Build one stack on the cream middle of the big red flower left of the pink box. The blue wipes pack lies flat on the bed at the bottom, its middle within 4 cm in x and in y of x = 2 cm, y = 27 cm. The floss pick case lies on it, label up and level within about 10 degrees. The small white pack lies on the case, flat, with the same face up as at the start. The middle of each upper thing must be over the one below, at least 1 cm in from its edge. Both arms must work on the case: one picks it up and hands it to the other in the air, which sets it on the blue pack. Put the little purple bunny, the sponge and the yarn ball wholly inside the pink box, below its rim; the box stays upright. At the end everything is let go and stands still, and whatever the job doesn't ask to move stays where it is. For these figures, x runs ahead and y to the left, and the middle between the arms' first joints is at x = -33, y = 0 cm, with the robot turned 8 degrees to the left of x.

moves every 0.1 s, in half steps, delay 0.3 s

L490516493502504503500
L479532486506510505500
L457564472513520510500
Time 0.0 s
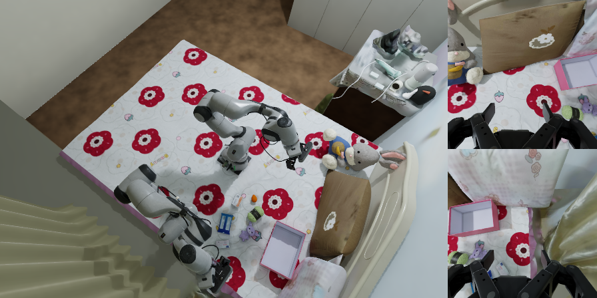C566 R500828222538588471439501421090e392786327 L609828366540587471440500420090e479790445

L436588458519528516500
L419612445523536520500
L412624439525540524500
L406632435528542527480
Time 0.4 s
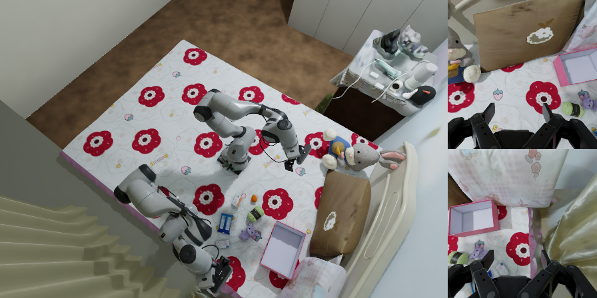C566 R500828222538588471439501421090e392786327 L605835364535590473435502424090e481789446

L405634433528542527480
L404634432529544528482
L405632433529544526500
L409632431531542522500
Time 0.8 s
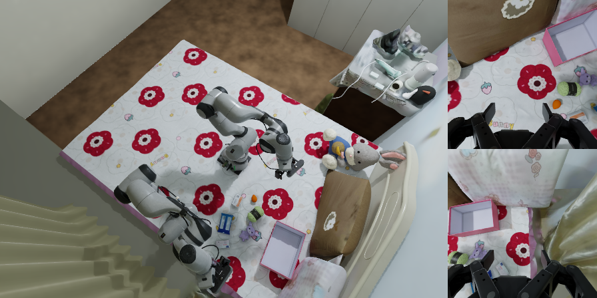C566 R500828222538588471439501421090e392786327 L592855356520596481422504438072e488785447

L410634430532542519500
L409636428533542518500
L407638429535542516500
L407640429536542518500
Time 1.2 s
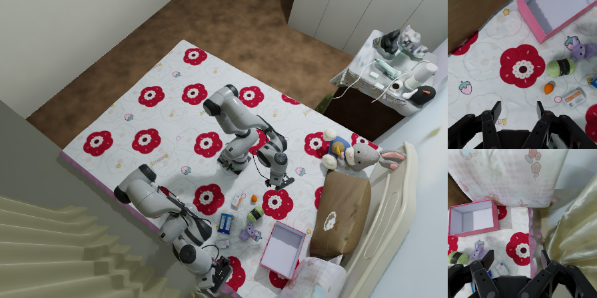C566 R500828222538588471439501421090e392786327 L578875348508600495410505456070e501775441

L408638427538540517500
L418632434535534516500
L428628441531530514500
L456606461523520510500
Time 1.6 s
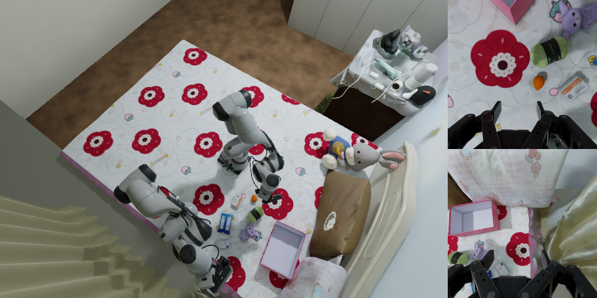C566 R500828222538588471439501421090e392786327 L564895341503599512402505479070e516765422

L480582480516512505500
L497548490508506501500
L505518494
L511498494
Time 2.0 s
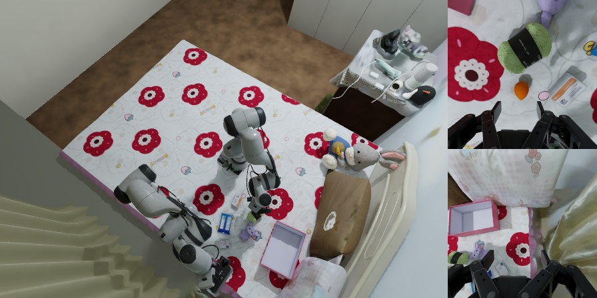C566 R500828222538588471439501421090e392786327 L554912335498597525400500492070e528762400

L512490496498502494500
L512490496498502494500
L512490499498500494500
L510492500
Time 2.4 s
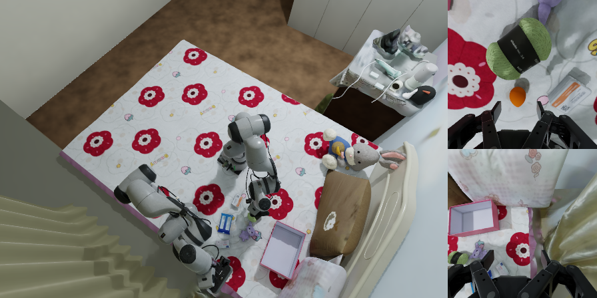C566 R500828222538588471439501421090e392786327 L554916334497596527400499493070e532763393

L507492500
L506492501
L504494502
L502496503
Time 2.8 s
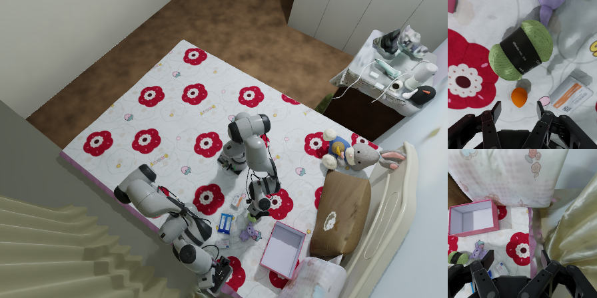C566 R500828222538588471439501421090e392786327 L555916334499596526400500493070e532763393

L502498506
L499500508
L498502507
L498502507
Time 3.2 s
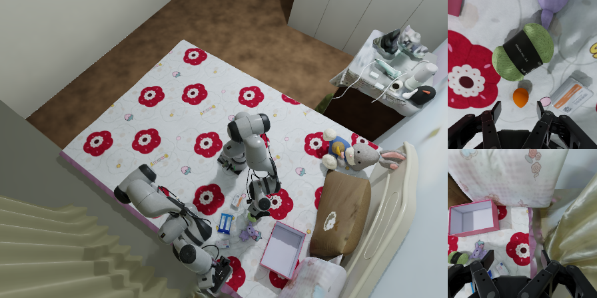C566 R500828222538588471439501421090e392786327 L555915333499597525400501493070e532763394

hold
hold
hold
hold
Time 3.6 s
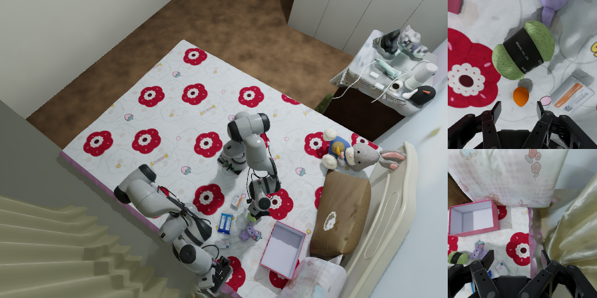C566 R500828222538588471439501421090e392786327 L555915334499597526400501492070e532763394

hold
L498520504501502504500
L497542510499504508500
L496566515499504508500
L494588519499504508500
L494590515502504509500
L493584510503502508500
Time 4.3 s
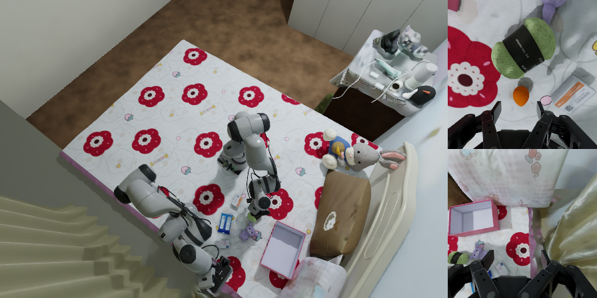C566 R500828222538588471439501421090e392786327 L555917336499597525400501493070e533763393

L494562502503500508500
L498542497
L501526492
L504518489
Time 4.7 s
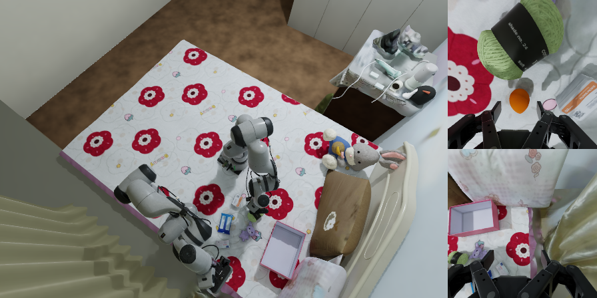C566 R500828222538588471439501421090e392786327 L554926339498597524400499495070e536764388

L504516489
L504516489
L503518490501500502460
L502516493501500502460
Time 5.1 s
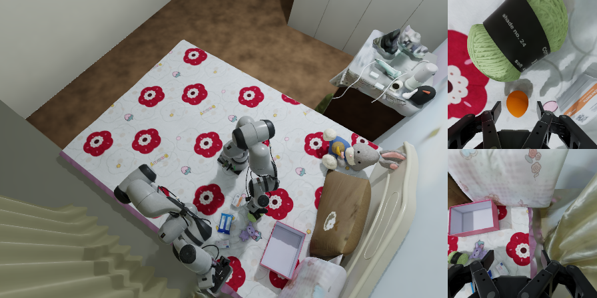C566 R500828222538588471439501421090e392786327 L554927339497597525400498495070e538766385

L499514496501500502460
L499508498501498502460
L497502500500500500465
L497498500500500500468
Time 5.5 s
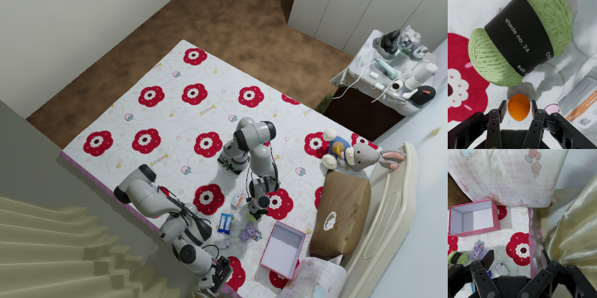C566 R500828222538588471439501421090e392786327 L555930338496597525400497495034e540766383

L497496500499500498468
L497496500499500498468
L497496500
L497496500
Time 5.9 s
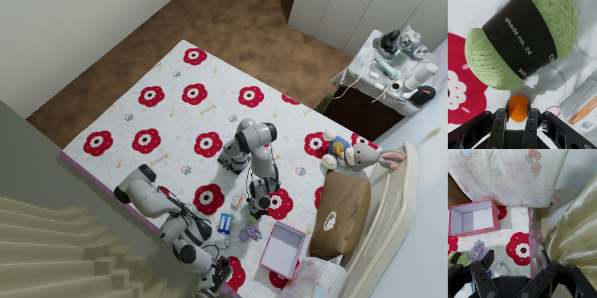C566 R500828222538588471439501421090e392786327 L555930338495597525400497494032e540767382

L497496500
L497496500
L497496500
L498496501
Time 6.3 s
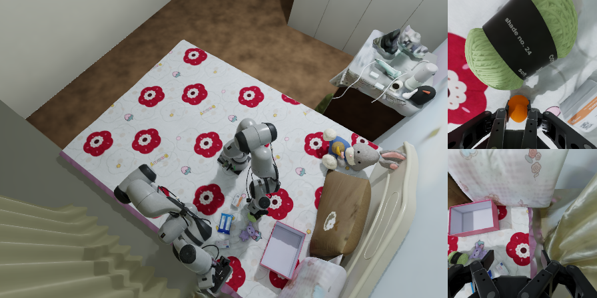C566 R500828222538588471439501421090e392786327 L555930338496597525400497494032e540767382

L500496503
L500496503
L501496504
L501496504
L501496504
L502476503
L502456503
L512416489
L521382474500502500490
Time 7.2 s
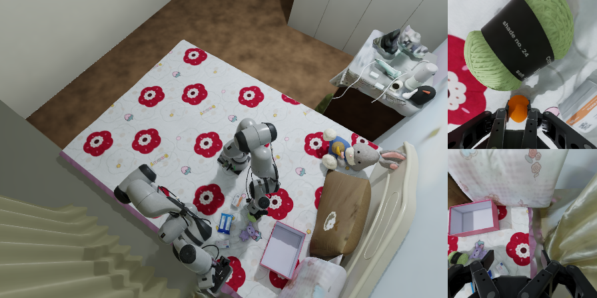C566 R500828222538588471439501421090e392786327 L554929337496597525400498495032e539766384

L545372436493514500490
L564374405486524501490
L577396383483530500490
L584420372484532502490
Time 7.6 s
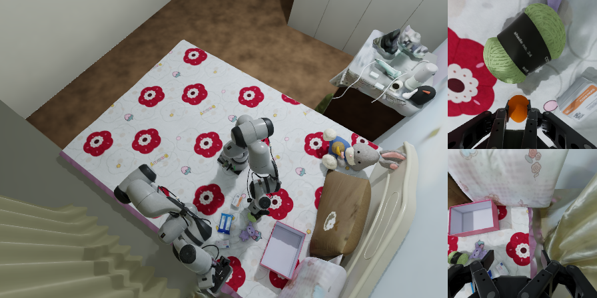C566 R500828222538588471439501421090e392786327 L558918334500597524400501496032e535764390

L592438366487532502490
L600448363488534501490
L606458361491534502490
L608464357492536503490
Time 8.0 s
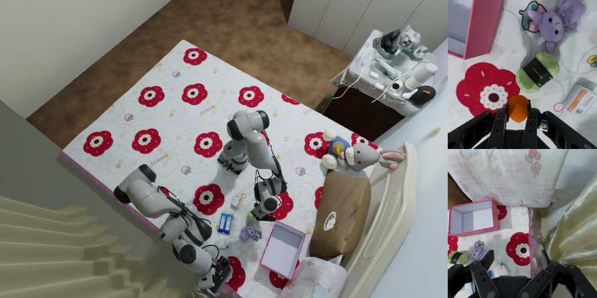C566 R500828222538588471439501421090e392786327 L569901316506599511401505511032e532763396

L609470356492536503490
L611470352491536504490
L604492362492534503490
L597512373492532503490
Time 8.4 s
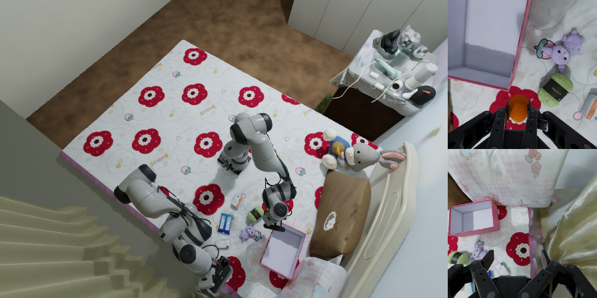C566 R500828222538588471439501421090e392786327 L583891296510600500404509527032e537764390

L569544409496524505490
L546568438499516506490
L527564462501510504490
L518548477501506504490
